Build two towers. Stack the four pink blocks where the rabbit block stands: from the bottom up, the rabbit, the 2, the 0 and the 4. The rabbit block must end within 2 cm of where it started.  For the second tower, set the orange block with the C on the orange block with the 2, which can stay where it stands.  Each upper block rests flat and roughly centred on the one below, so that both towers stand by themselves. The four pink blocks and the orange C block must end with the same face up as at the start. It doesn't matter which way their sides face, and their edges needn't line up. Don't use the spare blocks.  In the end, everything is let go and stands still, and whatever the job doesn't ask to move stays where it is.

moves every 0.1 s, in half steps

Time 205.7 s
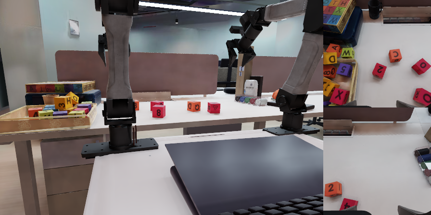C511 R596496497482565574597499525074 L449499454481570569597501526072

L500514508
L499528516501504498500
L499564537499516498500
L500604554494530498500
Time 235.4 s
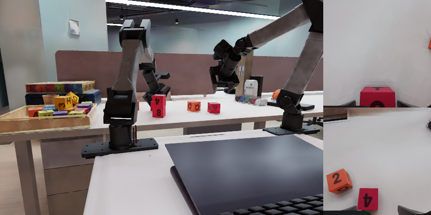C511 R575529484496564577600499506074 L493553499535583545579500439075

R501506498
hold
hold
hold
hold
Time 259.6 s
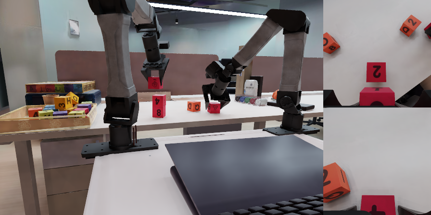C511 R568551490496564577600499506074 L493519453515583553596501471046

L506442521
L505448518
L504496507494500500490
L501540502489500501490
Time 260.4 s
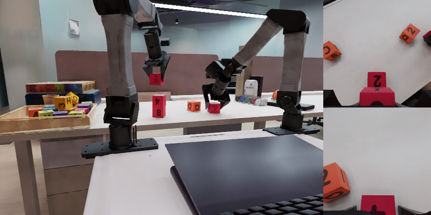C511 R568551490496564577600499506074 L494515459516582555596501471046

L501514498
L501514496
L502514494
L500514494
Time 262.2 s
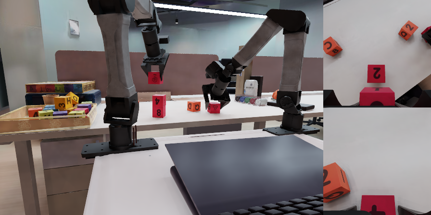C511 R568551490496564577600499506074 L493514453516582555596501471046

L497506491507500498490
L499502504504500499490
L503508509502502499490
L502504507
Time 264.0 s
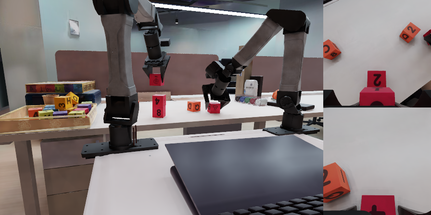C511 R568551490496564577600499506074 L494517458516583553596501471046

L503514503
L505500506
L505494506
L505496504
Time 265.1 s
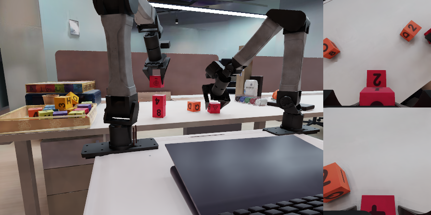C511 R568551490496564577600499506074 L494517457516583553596500471046

L489422459509500498490
L491458468509500498490
L493502475
L492520479
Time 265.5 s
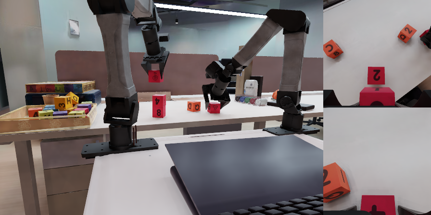C511 R568551490496564577600499506074 L493512454517580557596501471046

L494520484502500501490
L499512498502500501490
L502514507500500500490
L500508506
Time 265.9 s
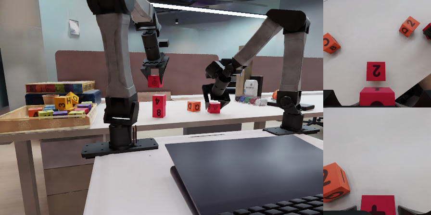C511 R568551490496564577600499506074 L493518452516583554596501471046

L499506504
L500506500
L500504500
L500504500
L500504500
L501504498
hold
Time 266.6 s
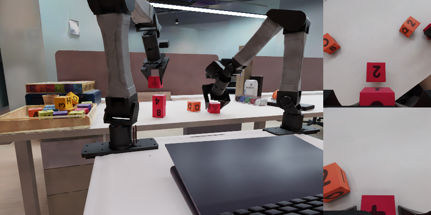C511 R568551490496564577600499506074 L493518452516583554596501471046

hold
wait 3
L502480507
L502460513
L506448521
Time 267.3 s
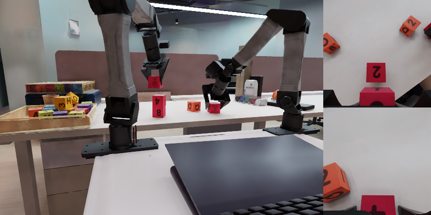C511 R568551490496564577600499506074 L493517454516583553596500471046

L507438525
L506476521
L502518515
L500536506
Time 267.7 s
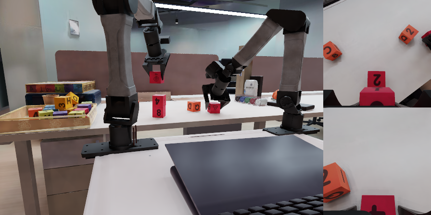C511 R568551490496564577600499506074 L494514458516582554596501471046

L501534504
L501516504
L502502507
L502496509
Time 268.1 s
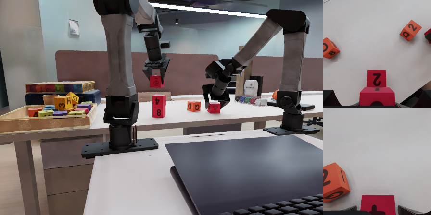C511 R568551490496564577600499506074 L494518458516583553596500471046

L501498504
hold
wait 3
L496468486504502499490
L494436473509500498490
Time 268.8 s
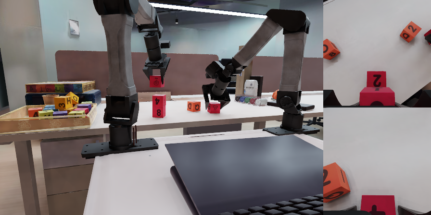C511 R568551490496564577600499506074 L494518458516583554596500471046

L490430464509502498490
L490426457509502498490
L491460468509502498490
L494498477506502500490
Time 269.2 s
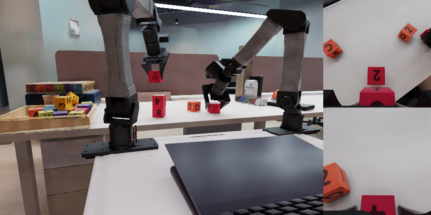C511 R568551490496564577600499506074 L493512454516581556596501471046

L495514482
L496514486504502499490
L500510500504502501490
L502510509502502501490
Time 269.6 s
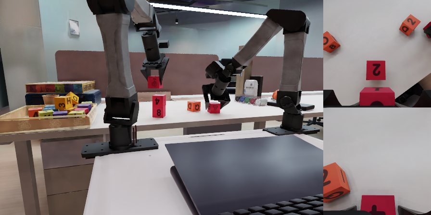C511 R568551490496564577600499506074 L492518452516583553596500471046

L502504509
L500502506
L501502504
hold
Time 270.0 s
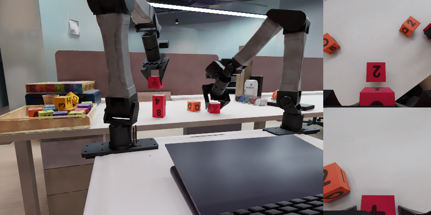C511 R568551490496564577600499506074 L493519452516583554596501471046

hold
L502480507
L504458514
L506446521
L505438525
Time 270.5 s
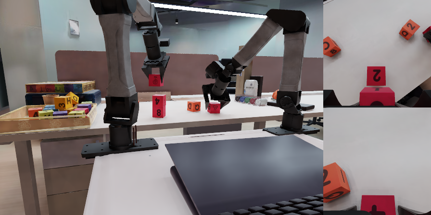C511 R568551490496564577600499506074 L493515456516582555596501471046

L503476518
L503518511
L501534504493500502490
L501534504
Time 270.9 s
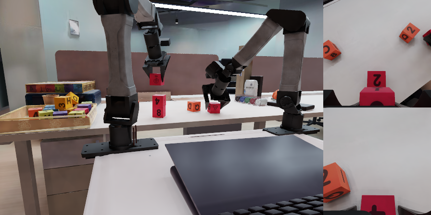C511 R568551490496564577600499506074 L494516458516583553596501471046

L499518504
L501504504
L501496504
L501496502
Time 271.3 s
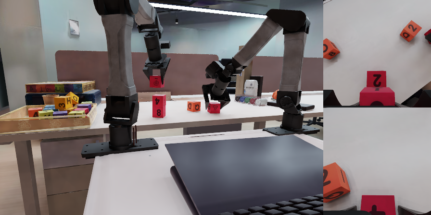C511 R568551490496564577600499506074 L494518458516583553596501471046

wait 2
L496466486506500500490
L492434472511500499490
L490428464511500499490
L488426457509500498490
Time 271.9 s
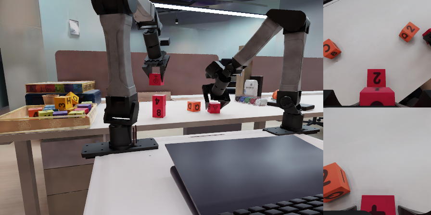C511 R568551490496564577600499506074 L494515457516582554596501471046

L491464466507500498490
L493504475
L494518479502498501490
L496518484504498499490
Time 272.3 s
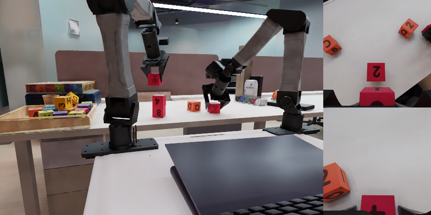C511 R568551490496564577600499506074 L492516452516583554596501471046

L498510499502498501490
L502510509500498500490
L501504511
L500504506
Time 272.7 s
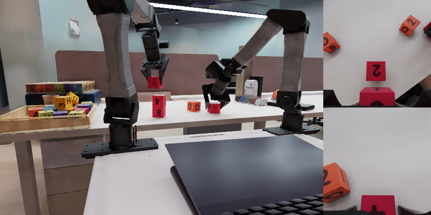C511 R568551490496564577600499506074 L492519452516583553596501471046

L501500504
L499496504
L499496502
L499496502
L499496502
L499496502
L499496502
hold
L499496502
L499496502
L499498502
L502476509
L504456516
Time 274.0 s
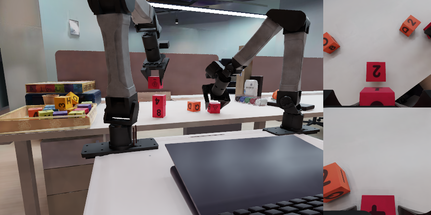C511 R568551490496564577600499506074 L493519452516583553596501471046

L506444523
L505448518
L503496509493500502490
L501540502491500503490
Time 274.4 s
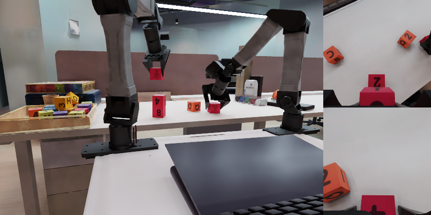C511 R568551490496564577600499506074 L494510459517580558596501471046

L502554494489502503490
L500552494491502502490
L501534496
L501520498
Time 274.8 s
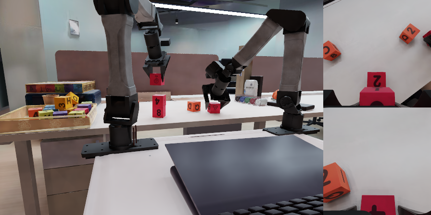C511 R568551490496564577600499506074 L494515459516583554596501471046

L501514498
L499514498
L499516496
L498516493
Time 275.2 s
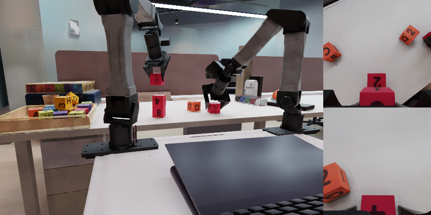C511 R568551490496564577600499506074 L494516459516582555596501471046

L498516493
L499510496
L501504498
hold
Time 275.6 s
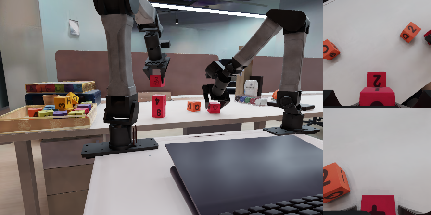C511 R568551490496564577600499506074 L494517458516583554596501471046

hold
L494482479
L490464457
L487458448
L486454443
L489474459506500500490
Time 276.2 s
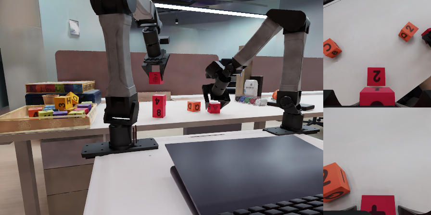C511 R568551490496564577600499506074 L493513455516582555596501471046

L493498475506500500490
L495510482506500500490
L498502493509500498490
L501500504506500500490
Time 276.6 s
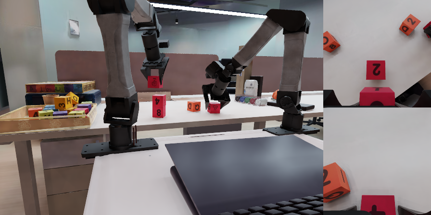C511 R568551490496564577600499506074 L492518451516584553596500471046

L502504509502500501490
L502502509
L501502504
hold
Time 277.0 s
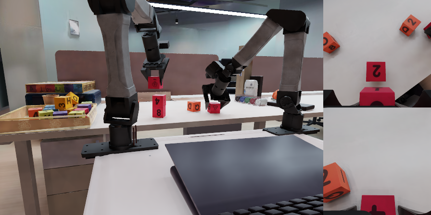C511 R568551490496564577600499506074 L493519452516583553596500471046

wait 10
L502476507
L504456514
L506444521
L506444523
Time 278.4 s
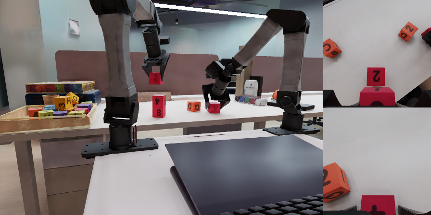C511 R568551490496564577600499506074 L494513456516581556596501471046

L504488516
L502532509493500502490
L499548502491500502490
L499544502493500502490
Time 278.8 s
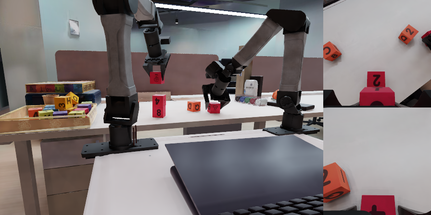C511 R568551490496564577600499506074 L494515458516582554596501471046

L499528502
L501512504
L501508504
L499508502
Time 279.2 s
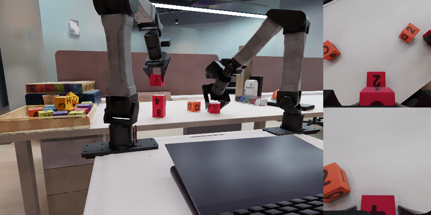C511 R568551490496564577600499506074 L494516458516582554596501471046

L500508500
L498508499
L499510498
L499508498
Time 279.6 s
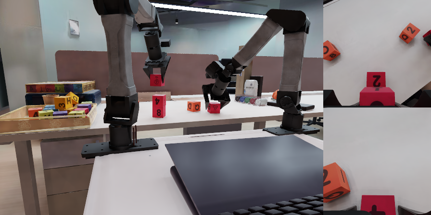C511 R568551490496564577600499506074 L494516458516582554596501471046

L499506498
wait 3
L494482479
L487464459
L484458449
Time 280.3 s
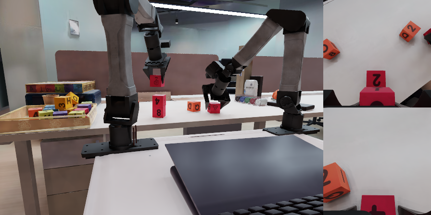C511 R568551490496564577600499506074 L494517457516583553596501471046

L483452445
L486472462507498498490
L492496479509498497490
L494508486507496498490
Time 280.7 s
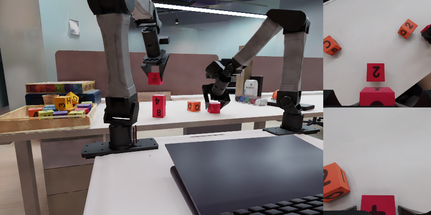C511 R568551490496564577600499506074 L493516452516583554596501471046

L497500495509496497490
L498498508507496498490
L498506512502496499490
L499502510
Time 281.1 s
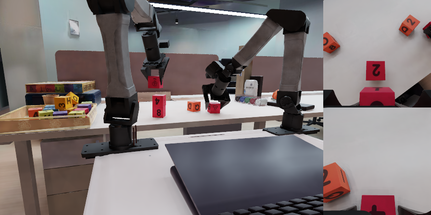C511 R568551490496564577600499506074 L493518452516583553596501471046

L498502506
L497500503
L497498503
L497496503
L497498503
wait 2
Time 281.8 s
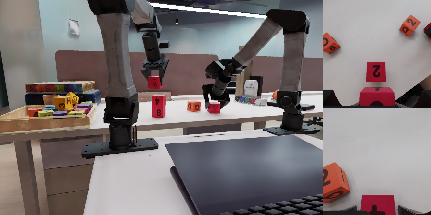C511 R568551490496564577600499506074 L493519452516583554596501471046

hold
hold
hold
L503478505
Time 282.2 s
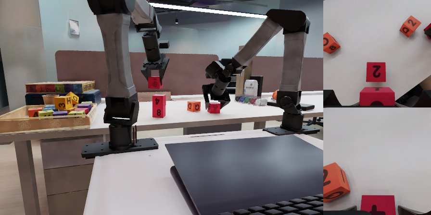C511 R568551490496564577600499506074 L493519452515583554596501472046

L505458512
L504446520
L505440525
L505478518
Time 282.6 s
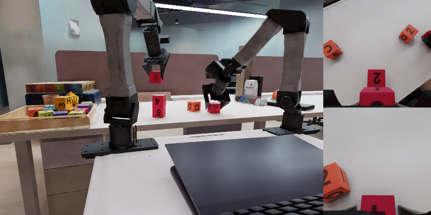C511 R568551490496564577600499506074 L494513457516581556596501472046

L503522511
L501538504493502502490
L501536502
L501520502
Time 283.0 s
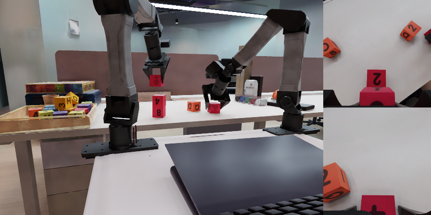C511 R568551490496564577600499506074 L494517457515584553596500472046

L502504507
L502498507
L501498504
hold
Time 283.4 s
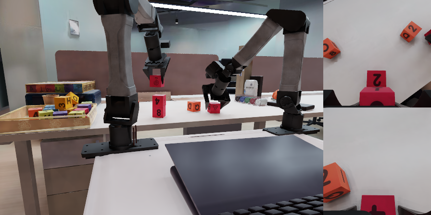C511 R568551490496564577600499506074 L494517458515583554596500472046

hold
L497468489504502499490
L493438475509502497490
L491430466509502497490
L489426459509502498490
L489460467509502498490
